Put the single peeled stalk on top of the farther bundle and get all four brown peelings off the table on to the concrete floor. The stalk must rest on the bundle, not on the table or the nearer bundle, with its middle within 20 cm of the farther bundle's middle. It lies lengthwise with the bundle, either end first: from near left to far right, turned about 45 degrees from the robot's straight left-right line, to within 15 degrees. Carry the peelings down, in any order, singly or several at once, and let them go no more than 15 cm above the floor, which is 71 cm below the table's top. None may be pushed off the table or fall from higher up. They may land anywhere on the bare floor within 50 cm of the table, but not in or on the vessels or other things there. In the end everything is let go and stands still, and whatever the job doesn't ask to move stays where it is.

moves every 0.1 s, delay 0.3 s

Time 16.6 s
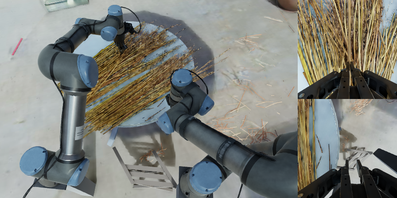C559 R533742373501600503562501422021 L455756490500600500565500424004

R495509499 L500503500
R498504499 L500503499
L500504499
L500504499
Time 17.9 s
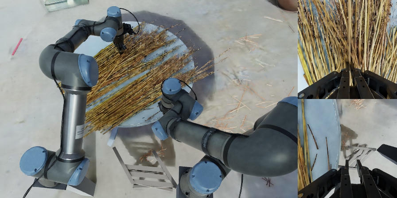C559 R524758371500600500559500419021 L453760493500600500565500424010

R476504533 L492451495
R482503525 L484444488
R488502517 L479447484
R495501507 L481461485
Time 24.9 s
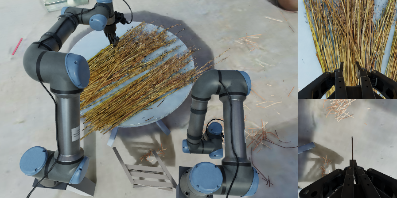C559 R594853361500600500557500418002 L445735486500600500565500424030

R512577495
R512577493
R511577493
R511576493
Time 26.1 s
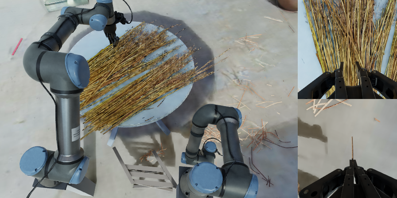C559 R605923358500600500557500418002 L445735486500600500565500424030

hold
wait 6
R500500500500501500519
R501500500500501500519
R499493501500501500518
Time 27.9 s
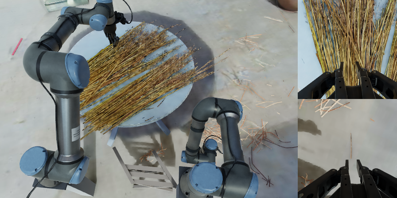C559 R602908357500600500557500418021 L445735486500600500565500424030

R487420505501502500500
R487420505
R487420504501502500500
R487420504
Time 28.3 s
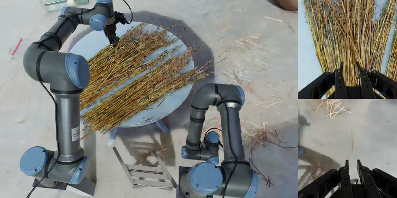C559 R596875358500600499555499416021 L445735486500600500565500424030

R487420504500502500500
R486419504
R486419504500502500500
R487420504
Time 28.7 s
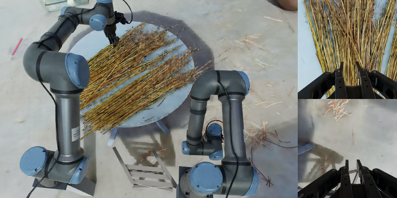C559 R592846359500600500553500415021 L445735486500600500565500424030

R487420504501502500500
R487420503
R486419503500502500500
R485420503
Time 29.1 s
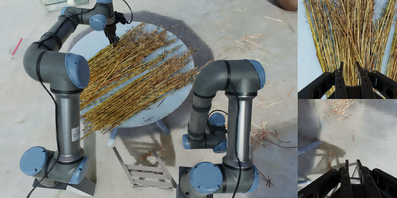C559 R587817361500600499552500415021 L445735486500600500565500424030

R483421504501502500500
R473425507
R463429508501502500500
R447443511
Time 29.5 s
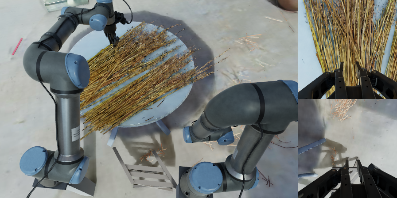C559 R581788361500600499550499414021 L445735486500600500565500424030

R438454512
R428472514500501500500
R425483514
R421496515
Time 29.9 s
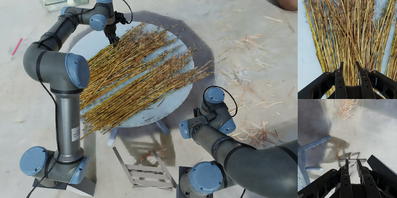C559 R566764365500600500549500413021 L445735486500600500565500424030

R421500514
R421503515
R422503515
R430503513
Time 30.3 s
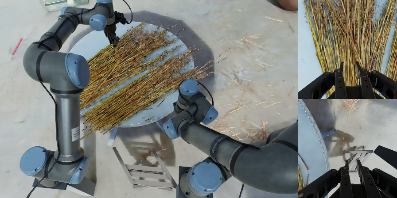C559 R539758370500600500548500412021 L445735486500600500565500424030

R438502511
R458501508
R471501506
R489501502
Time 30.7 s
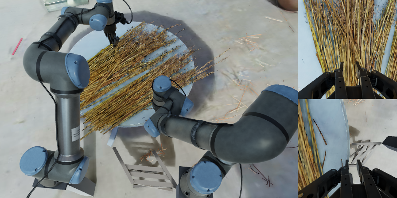C559 R511759375500600500548500412021 L445735486500600500565500424030

R494500501
hold
hold
hold
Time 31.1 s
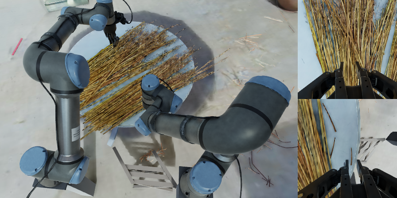C559 R501760377500600500548500412021 L445735486500600500565500424030

hold
R500507500
R500514500500501500500
R501526499
R501532499
R501527499
R501516499
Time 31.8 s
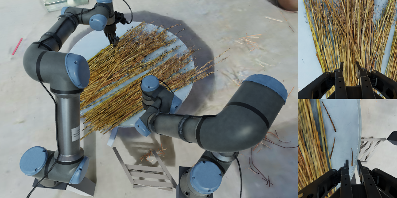C559 R501763377500600500548500412021 L445735486500600500565500424030

R501507499
R501504499
R501502500
hold
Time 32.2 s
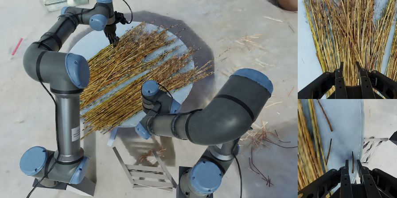C559 R501771377500600500547500412021 L445735486500600500565500424030

hold
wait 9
R500500500500500500479
R500500500500500500479
R500500500500500500481
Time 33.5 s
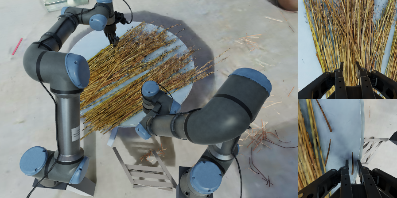C559 R501771377500600500547500412021 L445735486500600500565500424030

hold
R500497500
R500494500
R499487500
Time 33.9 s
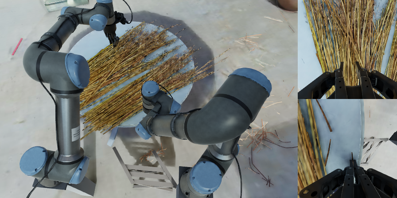C559 R501771377500600500547500412002 L445735486500600500565500424030

R498482501
R498482501
R499485500
R499491500
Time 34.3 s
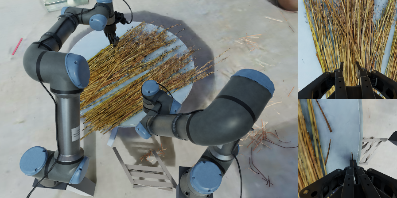C559 R502769377500600499547499412002 L445735486500600500565500424030

R499495501
R498498501
R498499501
R499499500
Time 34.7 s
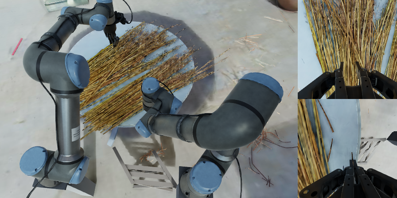C559 R502765377500600500547499412002 L445735486500600500565500424030

hold
R506499499
R513499497
R532498492
R545498489
R563497485
R571497483
R577496481
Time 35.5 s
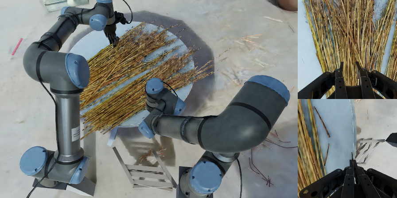C559 R509764375500600500547500412002 L445735486500600500565500424030

R577497481500499500498
R577501481
R577505481500498500498
R574518481
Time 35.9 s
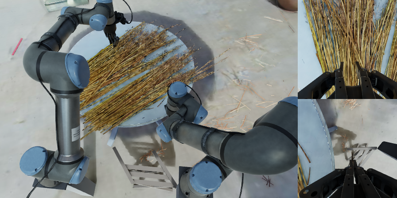C559 R534763369500600500547500412002 L445735486500600500565500424030

R571529482
R560547484500499500498
R551557487
R537569489499498500498
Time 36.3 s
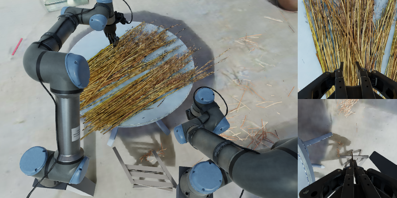C559 R562766362500600500549500413002 L445735486500600500565500424030

R529573491
R521577492
R518577493500499500498
R517578494
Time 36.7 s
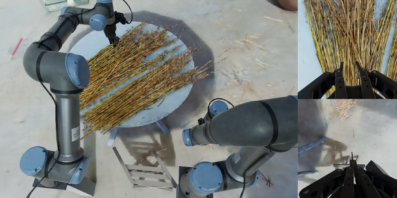C559 R579788359500600500550500414002 L445735486500600500565500424030

R517578494500498500498
R517578494
R517578494499498500498
R517578495
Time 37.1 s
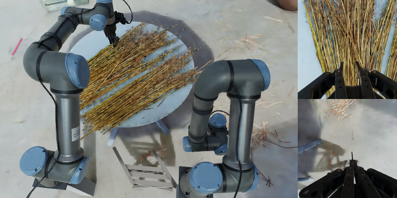C559 R586816357500600501552501414002 L445735486500600500565500424030

R517578495
R517577494500499500498
R517578494
R517577494500498500498
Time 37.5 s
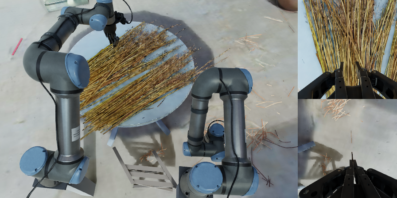C559 R592845355500600500553500415002 L445735486500600500565500424030

R516577494
R516577494
R516578494499499500498
R517578494
